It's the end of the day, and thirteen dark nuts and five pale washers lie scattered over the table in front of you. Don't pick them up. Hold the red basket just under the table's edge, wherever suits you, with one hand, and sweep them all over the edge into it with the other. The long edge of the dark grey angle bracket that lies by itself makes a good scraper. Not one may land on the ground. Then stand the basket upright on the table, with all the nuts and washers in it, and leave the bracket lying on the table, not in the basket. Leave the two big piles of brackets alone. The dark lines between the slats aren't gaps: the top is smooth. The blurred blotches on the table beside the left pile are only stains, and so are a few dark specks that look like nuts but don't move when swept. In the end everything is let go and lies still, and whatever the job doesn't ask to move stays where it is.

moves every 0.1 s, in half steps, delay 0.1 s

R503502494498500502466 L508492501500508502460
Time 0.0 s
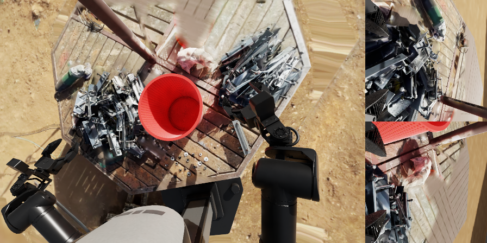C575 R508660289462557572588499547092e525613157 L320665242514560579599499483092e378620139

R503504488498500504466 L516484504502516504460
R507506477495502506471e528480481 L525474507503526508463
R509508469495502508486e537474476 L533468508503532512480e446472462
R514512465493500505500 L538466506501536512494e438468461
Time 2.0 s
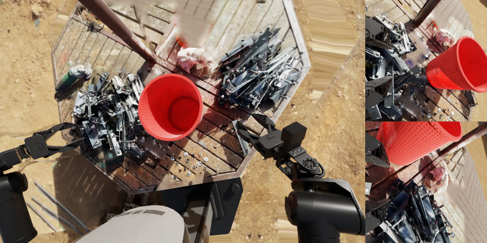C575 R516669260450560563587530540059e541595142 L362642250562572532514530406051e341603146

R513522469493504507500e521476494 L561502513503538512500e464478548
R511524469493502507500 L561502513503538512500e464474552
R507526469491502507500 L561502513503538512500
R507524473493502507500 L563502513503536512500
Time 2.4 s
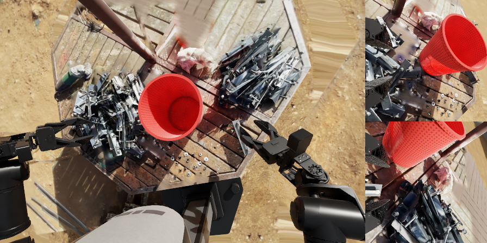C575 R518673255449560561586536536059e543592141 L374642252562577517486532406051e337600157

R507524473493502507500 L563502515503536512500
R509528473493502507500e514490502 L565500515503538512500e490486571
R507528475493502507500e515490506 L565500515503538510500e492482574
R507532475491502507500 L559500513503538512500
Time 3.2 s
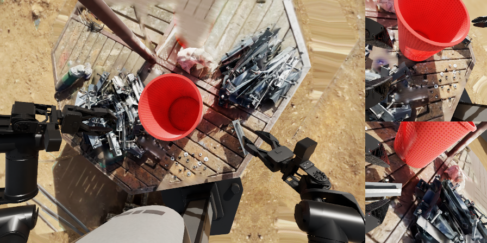C575 R521683245444560557582548531059e544591142 L399643257550586490437529428051e341599184

R504528482495502508500e509504511 L559500515502538514500
R504528484493502505500e511502511 L559502513503534512500
R504524486494500503500 L553500512503528508500
R501518490498500504500 L539500510501522506500e512470554
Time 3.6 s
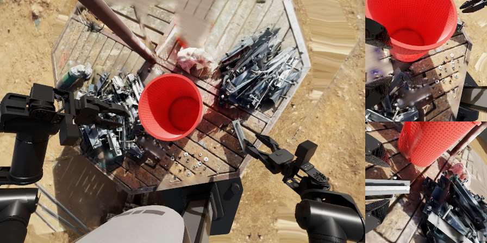C575 R522689242442560556581552528059e545592143 L410644260539590481420524445051e345596198

R501510494 L521500506502514504500e494462538
R500510496498500504500 L510500505501512506500
R500510496 L514502504499512506500
R500510496 L522500504500512502500
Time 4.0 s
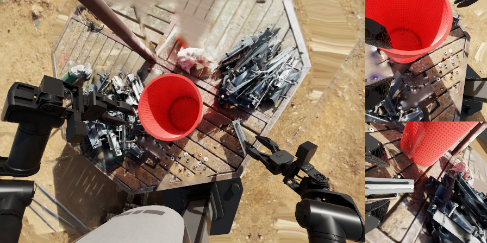C575 R522691241441559555580554528059e545593144 L414644261534591478414521453051e347591205

R500508496498502502500 L518500504502510502500e497468526
R500506496 L514500504502508502500e489460525
R500506498 L504500502501508506500
R498506496500500502500 L508502501500506504500
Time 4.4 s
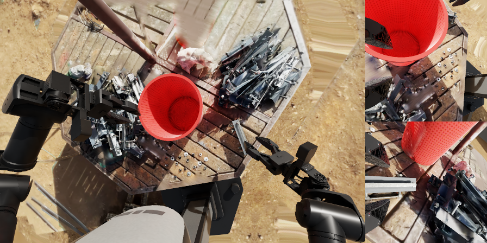C575 R523692240441559555579555527059e545594144 L417644262532592477411520459051e348587210

R498506498 L514500502500508502500
R500506498 L510500503e496468520
L504500502e488468515
Re508496503 L490500501
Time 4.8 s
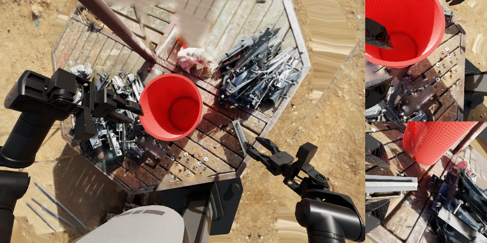C575 R523693239440559555579555527059e545594145 L419643262531592476410520462051e349585212

Re508496503 L496502500
hold
R498502496
hold
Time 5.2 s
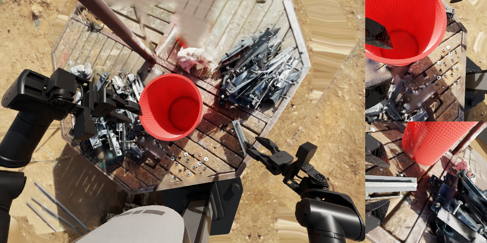C575 R523693240440559555579555527059e546594145 L419644262530592475410519462051e348583213

hold
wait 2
R494508503 L504512496
R487518505500502502500 L509526493
R481526508 L513540487
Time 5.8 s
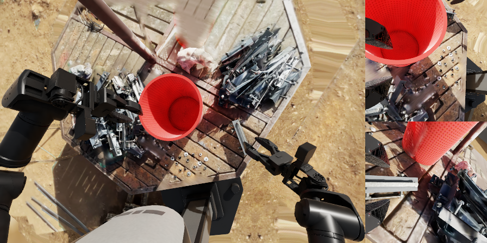C575 R522694240440559555579556526059e545595146 L419646262530592476410520462051e348584213

R479528508 L518546484e504504500
R479526510 L516546484e504502502
R481524510 L507540489
R487516509 L507528493
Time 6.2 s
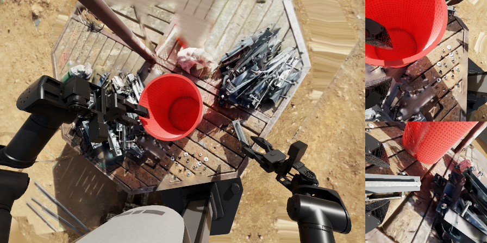C575 R518699241440558555579556526059e543598148 L422654260530592476410520462051e349585213

R489512509 L509522491
R491512507 L507520493
R489512507 L505520492
R491510505 L505518494
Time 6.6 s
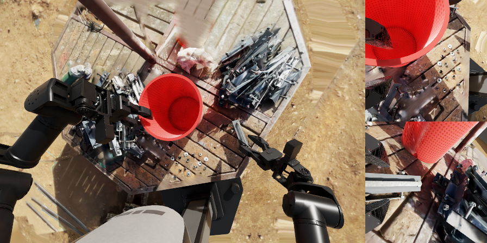C575 R516702242440558555579556526059e542600149 L423658258530592476410520462051e350586212

R493508505e505500507 L505516494
R493508505e507500507 L507514495
R494508503 L507514495
R494506503 L505512494
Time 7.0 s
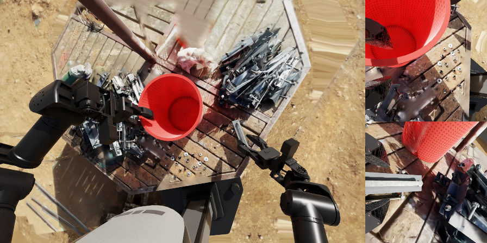C575 R514703242440558555579556526059e542600150 L424660258530592476410520462051e351587212

R498504504 L502508496
R500502504 L500504496
hold
hold
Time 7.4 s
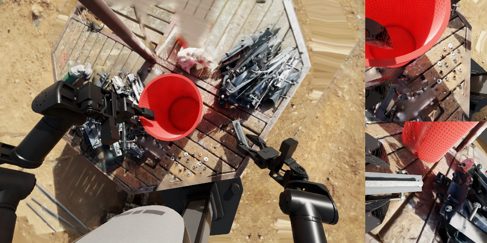C575 R514704243440558555579556526059e542601151 L424661257530592476410520462051e351588212

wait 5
R498500500500500500460 L500500500500500500460
R498500500500500500460 L500500500500500500460
R500500500500500500460 L500500500500500500460
R500500500500500500464 L500500500500500500476
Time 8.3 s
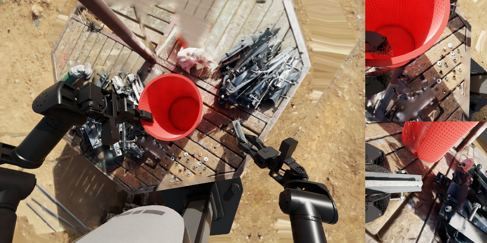C575 R514704243440558555579556526037e542601151 L425661257530592476410520462010e351588212

R500500500500500500464 L500500500500500500490
R500500500500500500464 L498500500500500502492
L498500500500500502492
L500500502500500500492
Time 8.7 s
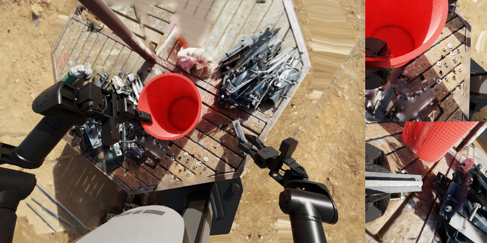C575 R514704243440558555579556526037e542601151 L425661257530592476410520462008e351588212

R500488500 L500490502
R500478500 L500480502
R500462500 L500464500
R501448506 L502450504
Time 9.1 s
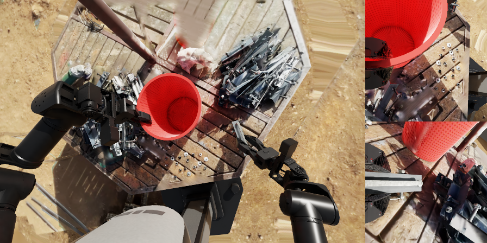C575 R514701242441559554579556525037e543599149 L424659256529592475409518462008e350587212

R501462506 L503462506
R500482504 L503482506
R498494502 L502496502
R498494504 L502496502
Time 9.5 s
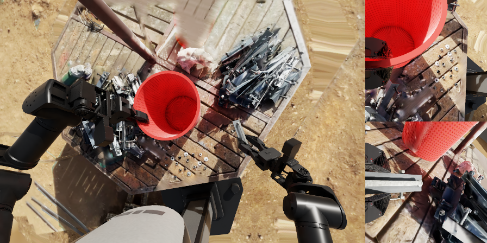C575 R514697242441559555579556525037e544597147 L424654257530592475409519462008e349586212

R498492504 L502496502
R498492504 L502496502
R498494504 L502496502
R500494504 L502496502
R500494504
R500494504
R500494504
R500494504
R500494504
R498496504
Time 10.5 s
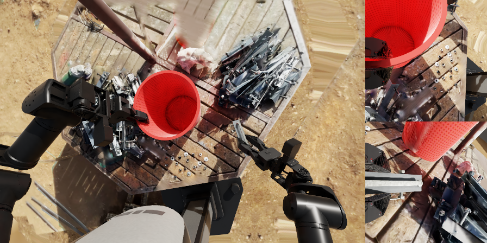C575 R514697243440559555579556526037e544597147 L424654257530592475409519462008e349586212

hold
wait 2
R490498499500494500490 L496498479
R482498498500488500490 L493498457
R472500497500480500490 L487500434
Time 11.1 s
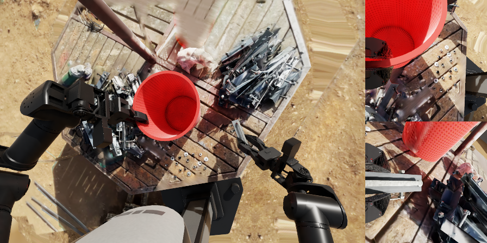C575 R513696242439559553578556529037e546597149 L424653254530592476410520462008e346586209

R468502496500478500490 L484500426500504500493
R468502496500478498490 L484498426
R470504495500478498490 L486496426500504500493
R468502496500478500490 L486498424
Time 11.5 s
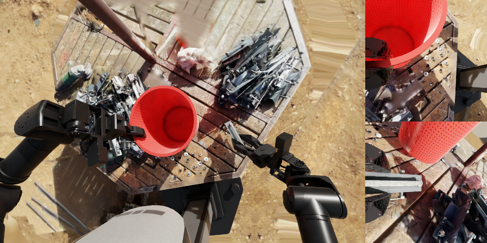C575 R507696241431559542573555541037e549597153 L421652240530592475409520464008e338585200

R468500498500480500490 L486498426
R470502495500480500490 L482498426500504500493
R468502495500478500490 L480498425
R470502497500478500490 L480498425
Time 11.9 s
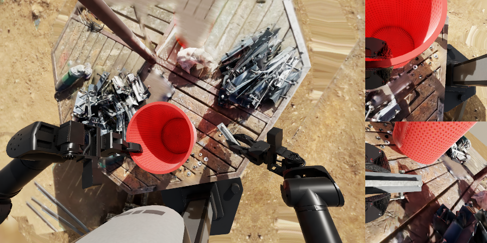C575 R500696240426559532566555552037e552598158 L418651226530592475408520465008e331583191

R470504497500478500490 L476500425
R470504497500478498490 L472500424498502500493
R470502497500478498490 L470502426
R470500497502478500490 L467502430
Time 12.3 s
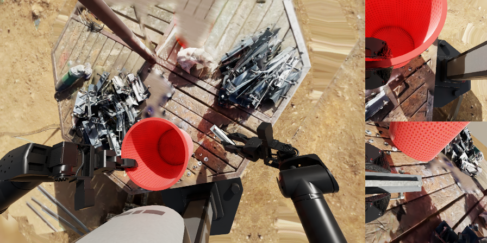C575 R495697239422559520557555561037e554599164 L413651212530592475408521466008e325578179

R468500498502478500490 L464500430
R470502497500480500490 L462500429
R470502497500478500490 L459502431
R470504497500478498490 L455504433
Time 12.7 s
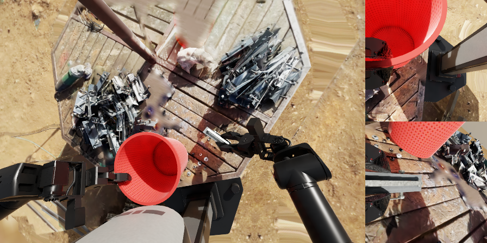C575 R488696238419559508547554570037e555600171 L406650199530592475408521466008e319570168

R472502497500478498490 L453504434
R470500497500478500490 L450502438498498500493
R470502499500480500490 L448502440
R472504497500480500490 L444504442500498502493
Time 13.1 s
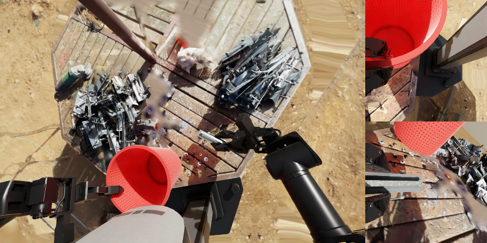C575 R482696238419559496536554576037e554602178 L396650188531592476409522465008e317558156

R472502497500478500490 L444504442498496502493
R472502499502478498490 L442504439
R470502501502478498490 L440504443
R470502497500478500490 L440504445498496504493e514424467
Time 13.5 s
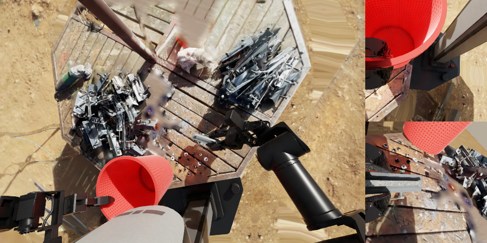C575 R476696236421559484523553581037e553604185 L386651178532592476409522464008e318544146

R472502499500480500490 L440504445498494502493e517426472
R472502499500480498490 L440504441
R470502497500478498490 L440504443
R468502498500478500490 L440504443498496502493
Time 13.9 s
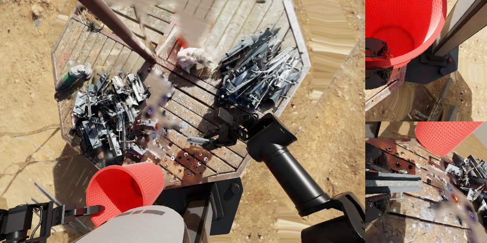C575 R471696235425560472511553584037e550607192 L375651168532592477410522462008e321531139

R470502499500480500490 L442504443498494502493
R472504499502482500490 L440502443498496504493
R472506495502482500490 L442502443498496502493
R475510493500484500490 L442502445
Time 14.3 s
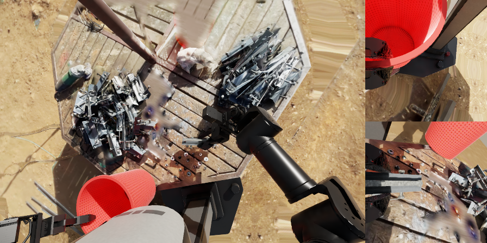C575 R466697234429560462499552585037e546609198 L364652158533592478411522460008e326523135

R478510496500488500490 L442504445496496502493e517470492
R482512496500490498490 L442502445498496502493e515470496
R485512494500490498490 L442502441498496502493
R485510494500492500490 L442502439496494502493
